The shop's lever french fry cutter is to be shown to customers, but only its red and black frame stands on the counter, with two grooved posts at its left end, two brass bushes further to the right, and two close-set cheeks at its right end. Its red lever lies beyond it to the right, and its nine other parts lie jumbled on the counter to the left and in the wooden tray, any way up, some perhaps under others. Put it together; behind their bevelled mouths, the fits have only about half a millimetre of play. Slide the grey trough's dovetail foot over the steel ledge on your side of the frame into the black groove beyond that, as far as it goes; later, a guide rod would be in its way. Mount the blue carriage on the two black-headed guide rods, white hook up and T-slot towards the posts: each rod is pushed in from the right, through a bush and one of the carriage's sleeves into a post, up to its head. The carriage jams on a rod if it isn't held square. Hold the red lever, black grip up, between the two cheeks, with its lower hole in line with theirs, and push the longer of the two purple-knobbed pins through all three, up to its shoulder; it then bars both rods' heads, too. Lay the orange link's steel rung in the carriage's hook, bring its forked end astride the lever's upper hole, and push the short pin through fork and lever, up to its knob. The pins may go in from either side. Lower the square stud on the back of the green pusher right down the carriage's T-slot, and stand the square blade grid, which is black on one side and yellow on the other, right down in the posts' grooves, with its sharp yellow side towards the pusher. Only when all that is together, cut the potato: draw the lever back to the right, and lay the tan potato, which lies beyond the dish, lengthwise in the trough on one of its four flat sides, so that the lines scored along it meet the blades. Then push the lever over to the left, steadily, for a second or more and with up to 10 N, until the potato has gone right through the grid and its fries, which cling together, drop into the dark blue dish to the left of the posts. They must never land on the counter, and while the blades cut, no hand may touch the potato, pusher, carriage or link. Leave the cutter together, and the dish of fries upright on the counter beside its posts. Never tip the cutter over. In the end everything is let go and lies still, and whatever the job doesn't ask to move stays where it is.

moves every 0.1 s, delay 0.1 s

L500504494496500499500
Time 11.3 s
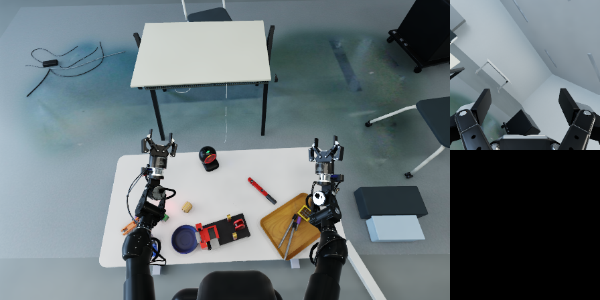C561 R603727398510466593561428467088e588732280 L427722403506465594422440483087e417734281

L500508488491501499500
L497519472484502499500
L494528460479502499500
L495533452475504500500
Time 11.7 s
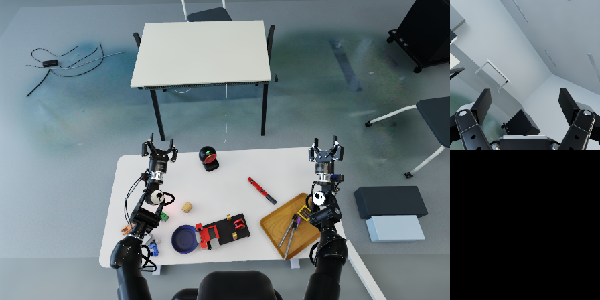C561 R603727398510466593561428467088e588732280 L428729394507486599420440497087e405735272

L495533450474505501500
L495529452475506503500
L495529454475506505500
L494523461478505506500
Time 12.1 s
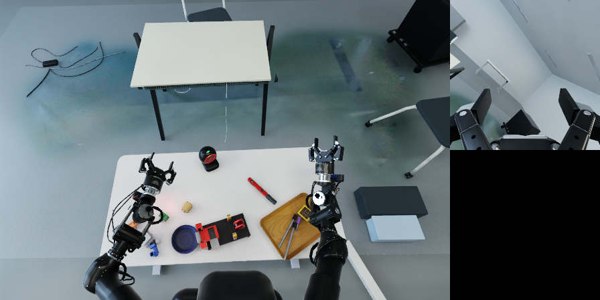C561 R603727398510466593561428467088e588732280 L428742375516524596422444527087e391731259

L495519467481505506500
L496510480487504505500
L497503491492502504500
L499500497496501502500e496484503
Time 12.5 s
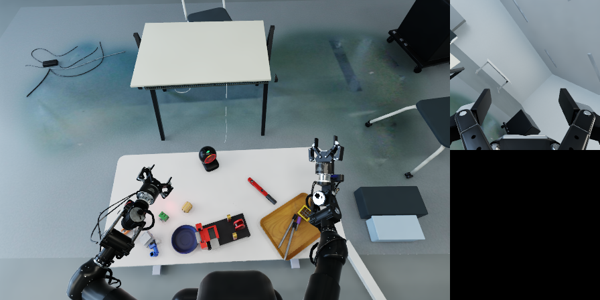C561 R603727398510466593561428467088e588732280 L427748366519544588427446542087e385724255

Le497488502
L497496501
L498497501
hold
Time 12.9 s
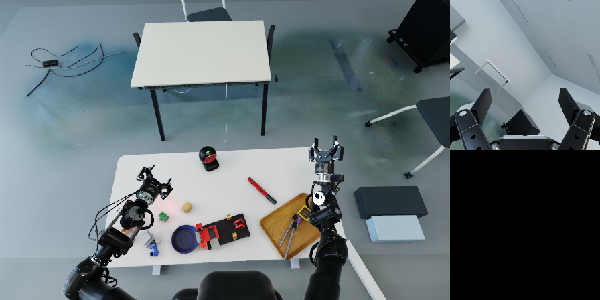C561 R603727398510466593561428467088e588732280 L427748365519546587428447544087e384721255

hold
hold
R501503496496500501500 L496505494501503507500
R502506491491500502500 L493510487502507513500
R508514477484500503500 L484522470500510520500
